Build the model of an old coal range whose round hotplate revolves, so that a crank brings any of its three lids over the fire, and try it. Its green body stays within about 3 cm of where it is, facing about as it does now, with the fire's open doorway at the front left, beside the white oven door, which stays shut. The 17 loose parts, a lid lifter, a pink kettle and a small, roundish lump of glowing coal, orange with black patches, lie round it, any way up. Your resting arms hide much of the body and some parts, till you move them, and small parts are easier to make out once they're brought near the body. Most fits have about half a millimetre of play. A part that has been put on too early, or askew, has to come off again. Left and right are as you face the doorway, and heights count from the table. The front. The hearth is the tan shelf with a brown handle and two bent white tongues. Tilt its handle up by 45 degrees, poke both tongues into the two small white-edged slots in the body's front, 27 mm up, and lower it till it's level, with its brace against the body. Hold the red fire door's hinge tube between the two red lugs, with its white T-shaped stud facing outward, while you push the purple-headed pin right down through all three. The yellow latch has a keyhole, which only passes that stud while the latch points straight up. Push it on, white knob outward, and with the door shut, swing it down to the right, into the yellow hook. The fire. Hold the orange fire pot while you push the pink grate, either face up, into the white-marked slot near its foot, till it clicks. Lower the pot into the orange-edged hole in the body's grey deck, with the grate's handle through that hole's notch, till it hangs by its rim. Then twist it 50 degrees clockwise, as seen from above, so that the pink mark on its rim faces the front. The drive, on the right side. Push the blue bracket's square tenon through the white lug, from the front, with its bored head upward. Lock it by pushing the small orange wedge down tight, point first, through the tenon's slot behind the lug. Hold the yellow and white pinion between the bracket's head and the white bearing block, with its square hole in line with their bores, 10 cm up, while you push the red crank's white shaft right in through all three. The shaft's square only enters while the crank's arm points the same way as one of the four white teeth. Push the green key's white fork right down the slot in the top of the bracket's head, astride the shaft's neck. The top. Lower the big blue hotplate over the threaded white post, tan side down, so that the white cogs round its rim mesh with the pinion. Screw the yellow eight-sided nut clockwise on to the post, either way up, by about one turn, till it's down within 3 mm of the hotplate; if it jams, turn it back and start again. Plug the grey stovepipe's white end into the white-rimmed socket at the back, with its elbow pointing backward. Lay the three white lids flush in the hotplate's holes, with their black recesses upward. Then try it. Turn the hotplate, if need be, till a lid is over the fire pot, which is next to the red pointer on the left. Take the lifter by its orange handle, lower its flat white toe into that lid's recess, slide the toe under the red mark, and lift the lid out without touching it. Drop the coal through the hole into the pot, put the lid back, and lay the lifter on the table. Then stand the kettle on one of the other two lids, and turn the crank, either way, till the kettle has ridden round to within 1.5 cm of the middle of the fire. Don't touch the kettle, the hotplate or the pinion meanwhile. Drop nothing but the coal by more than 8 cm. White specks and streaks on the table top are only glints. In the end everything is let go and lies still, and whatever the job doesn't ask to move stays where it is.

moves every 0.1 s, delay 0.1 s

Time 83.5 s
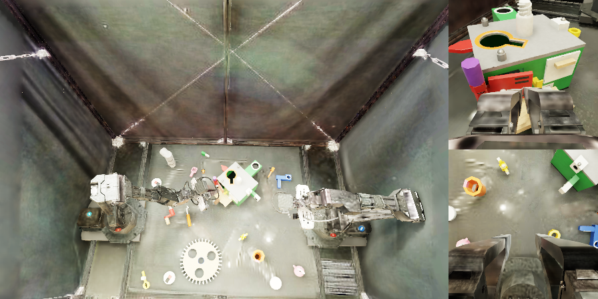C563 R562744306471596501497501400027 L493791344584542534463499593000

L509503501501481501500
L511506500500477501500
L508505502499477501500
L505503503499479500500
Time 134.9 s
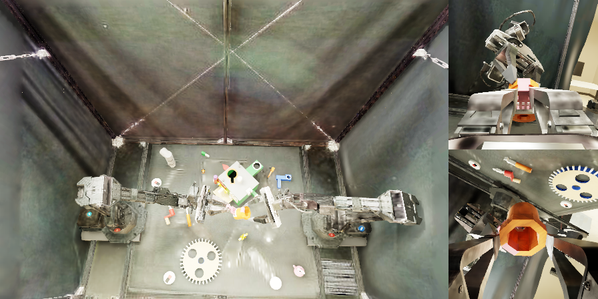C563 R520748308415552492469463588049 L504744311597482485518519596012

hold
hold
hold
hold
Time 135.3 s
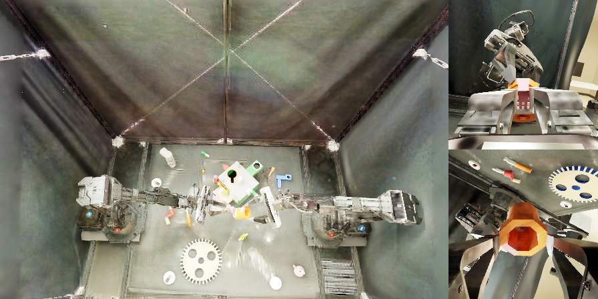C563 R520748308415552492469463588049 L505744311597481485518519596012

hold
L502502500
L503505499501502500490
L504508499500500501490
L504508499498499502490
L504507499
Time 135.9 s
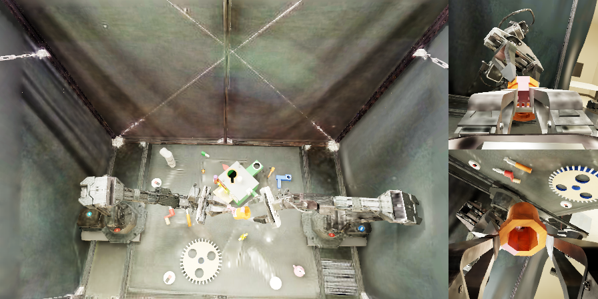C563 R520748308415552492469463588049 L505746311597480486518520596012

L505505499500499501490
L506506498501500500490
L507508498501501500490
L507508498
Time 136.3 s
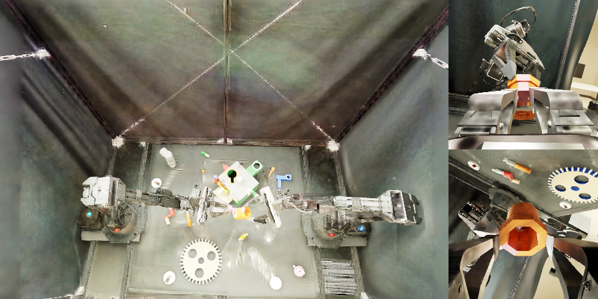C563 R520749308415553492469463588049 L506747310597480486518520596012

L507507498
L506508498
L504507497
L502506497
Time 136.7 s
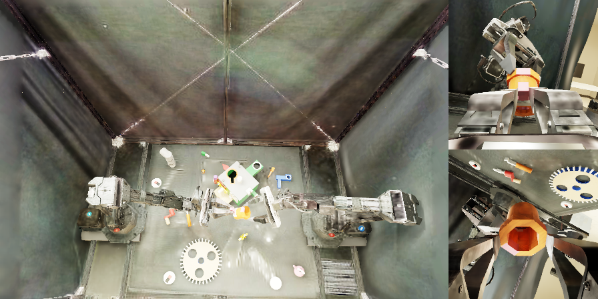C563 R520748308415552492469463588049 L508749310597480486518520596012

L501505497
L501504498
L501504498
L501504497
L501504498
L501504498
L501504498
L501504498
L501504498
L501504498
L501504498
L501504498
L501504498
L501504498
L500502499
L500500499
L500501499501500500514
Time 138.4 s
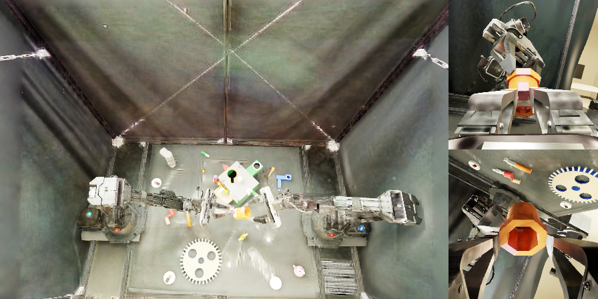C563 R520748308415552492469463588049 L508749309597479486518520596012

L500501499500500500514
L500501499500500500511
L499498501
R501502499 L499498502
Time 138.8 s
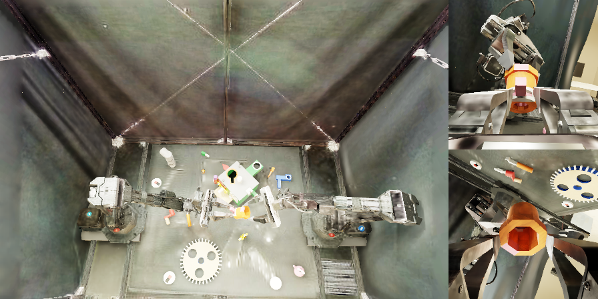C563 R519748308415552493470463588049 L508750309597480486518520596024

L499498502
L499498502
hold
L499498501
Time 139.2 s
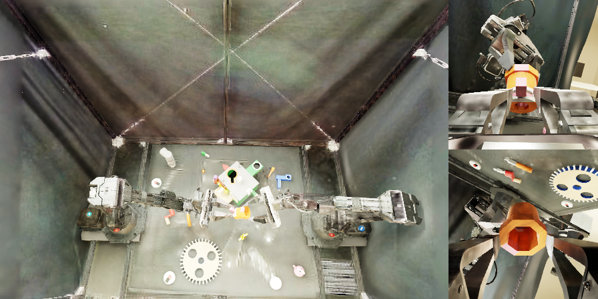C563 R520748308415552492470463588049 L508750309597480486518520596025

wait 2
L495499501
L490499502
L482500503
L476502505
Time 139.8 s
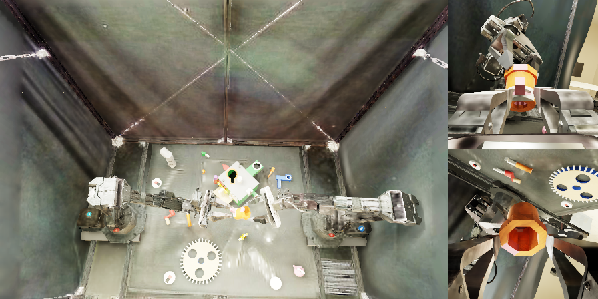C563 R520748308415552492469463588049 L506750308597480485518520596025

L474505506
L475506507
L484504504
L492502504
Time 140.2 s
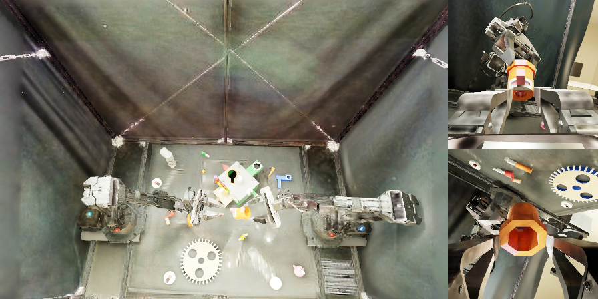C563 R520748308415552492469463588049 L499752310597480486519520596025

L497500502
L498500501
L498500502
L498500502
L499501502
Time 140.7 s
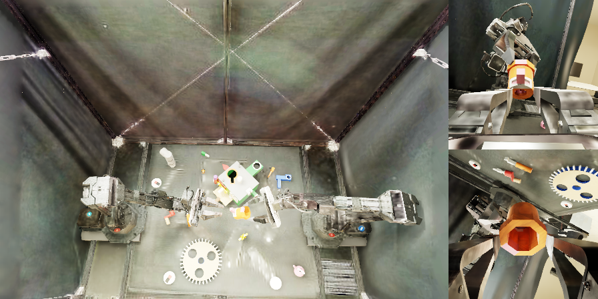C563 R520748308415552492469463588049 L498752310597480486519520596025

hold
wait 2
R496501511508496496490 L491498500502499505500
R493503522516490492490 L482496500505497509500
R489502536523485488490 L474496499507495514500
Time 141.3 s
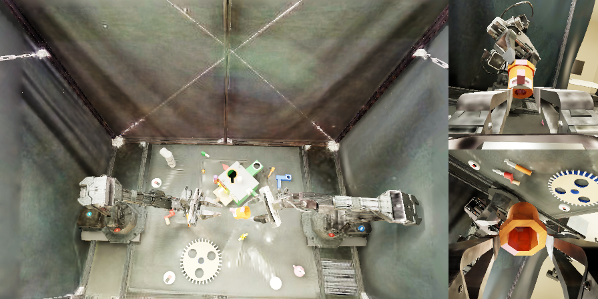C563 R519749309417555492464459584050 L496751310598483486517518597025

R488501543526481485490 L470499499508494518500
R489503544526478483490 L467499496508495520500
R490504543525476482490 L465501495507496520500
R490504542522473482490 L463497495506496521500
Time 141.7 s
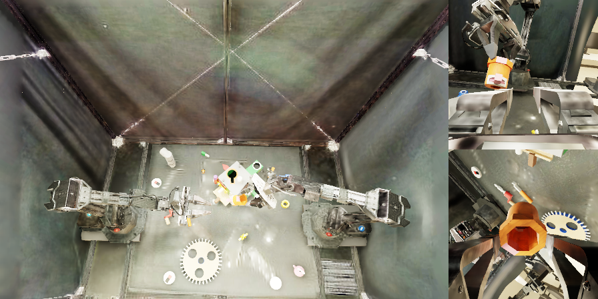C563 R516751323431572493437445556050 L485749311600503494506510599025

R490505543520472482490 L462495496506497521500
R490506543518470482490 L458495495505498524500
R491506542517469483490 L457493497505498526500
R491507540514468483490 L456492495503500529500
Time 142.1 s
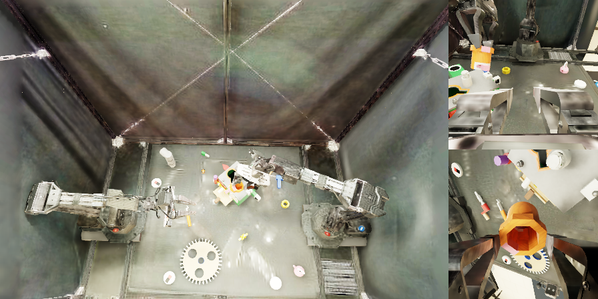C563 R513754338453588491412454513049 L469748311595530501499502600025

R492508540512468483490 L455492494501501531500
R493511538510468482490 L457495494500502536500
R493513537508468483490 L459498494500503539500
R495518532505468482490 L461497495500503540500
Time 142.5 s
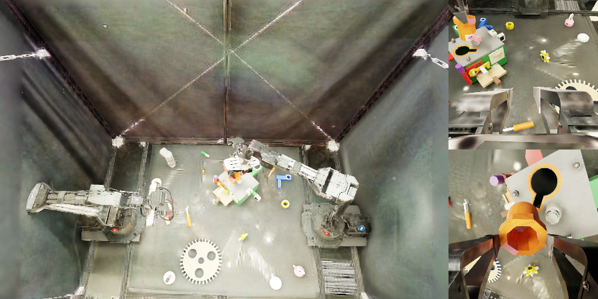C563 R510760351479597489408477469049 L452746311576565502499499600025

R496520529503468482490 L462495496500502541500
R498519520501472484490 L468494497500502536500
R500515513500476486490 L473494498499502531500
R500504506500486492490 L486495499499501518500
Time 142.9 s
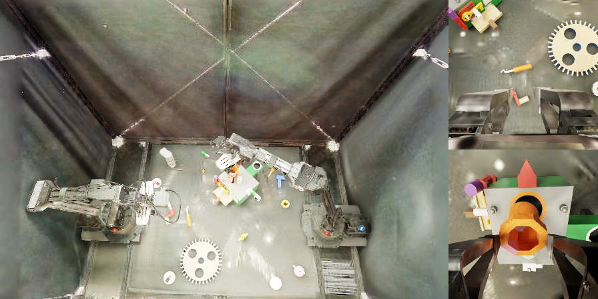C563 R509770361506599487424496435049 L438746310540592501502499600025

R499496500501494497490 L497496500499500508500
R497491498 L503497499
R498490498 L505498499
R497490498 L505498500
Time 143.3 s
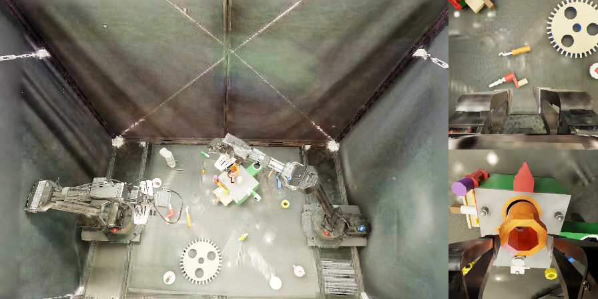C563 R509773362513598487430500429049 L435745310530595499503500600025

R498491498 L505498500
R498492499 L504498500
R499493499 L502499500
R500493499
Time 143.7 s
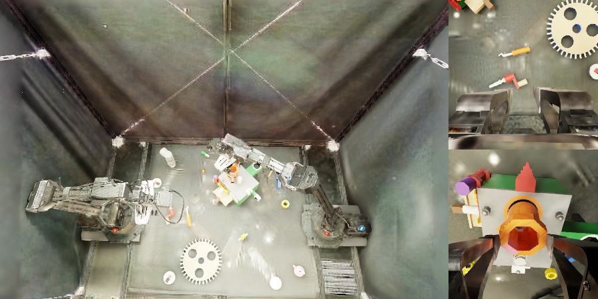C563 R509772362513598488430500428050 L436745310529596499503500600025

R500495500
R500495500
R500495500
R500496500
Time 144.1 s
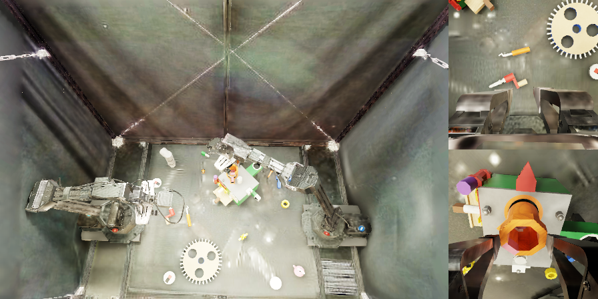C563 R509771362512599488430500428050 L436745310529596499503500600025

R500498500
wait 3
R500502501
R499505501
R499505501499500499490
R500506500
R501507499
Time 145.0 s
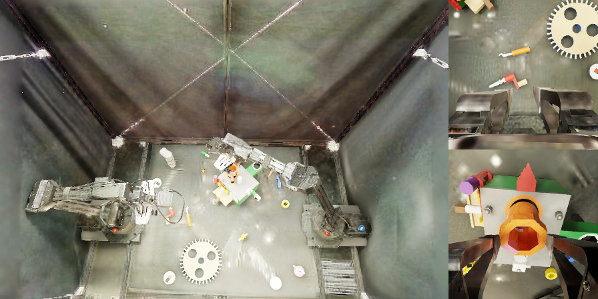C563 R509770362511599489430500428050 L436745310529596499503500600025

R503508499499500497490
R503508499
R502508499
R501508499
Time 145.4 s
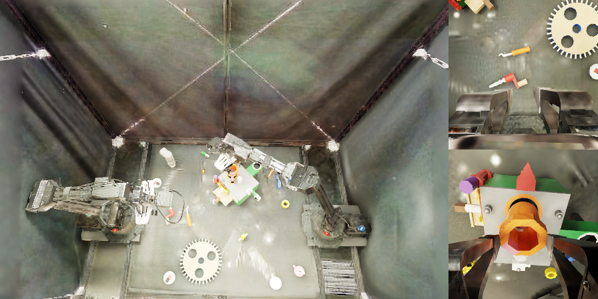C563 R509770362512599489431500428050 L436745310529596499503500600025

R501509499
R501509499
R501510499
R501509500
R501509500
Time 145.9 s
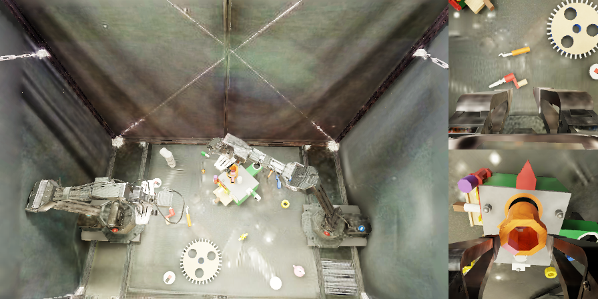C563 R509771361512599488431500428050 L436745310529596499503500600025

R501508500
R500508500
R500508500
R501509500
R501509500
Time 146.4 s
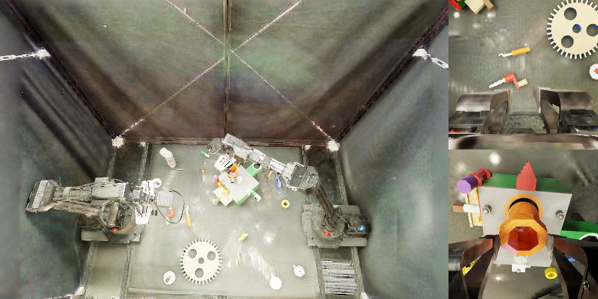C563 R509771361512599488431500428050 L436745310529596499503500600025

R500509500
R500508501500500500490
R499509501
R499506501
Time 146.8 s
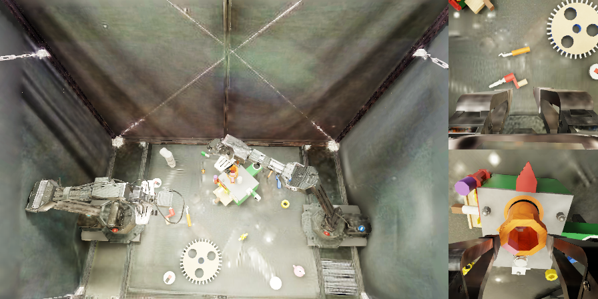C563 R509773361512599489431500428050 L436745310529596499503500600025

R501505500
R501505500
R501504500
R501504500
R501504500
R500503500
R500502500
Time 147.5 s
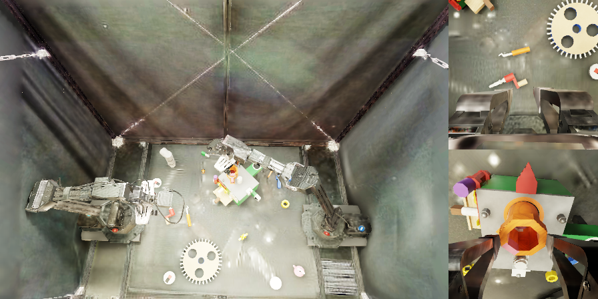C563 R509774362512599489430500428050 L436745310529596499503500600025

hold
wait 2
R501509500499500499490
R501517499
R502522499499500498490
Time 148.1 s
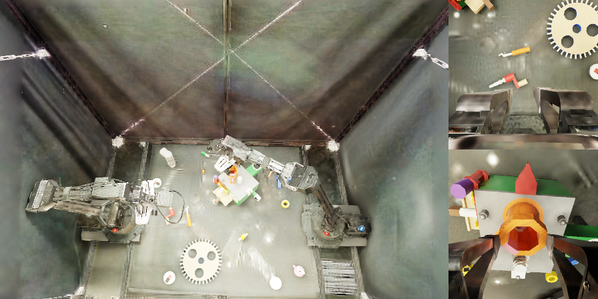C563 R509776362513598488430501428050 L436745310529596499503500600025

R502523499
R501520499
R501517499
R500509499
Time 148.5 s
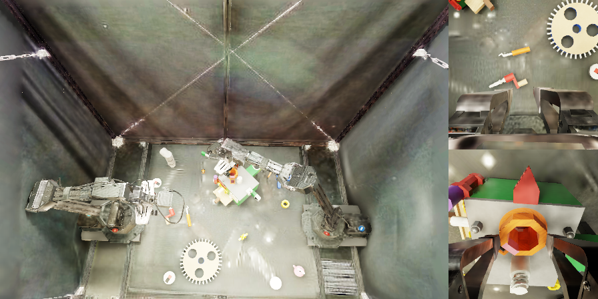C563 R509783362514598488430501428050 L436745310529596499503500600025

R499502500500499501490
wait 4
R500500500500507501490
R501498499500515501490
R501498499499524501490
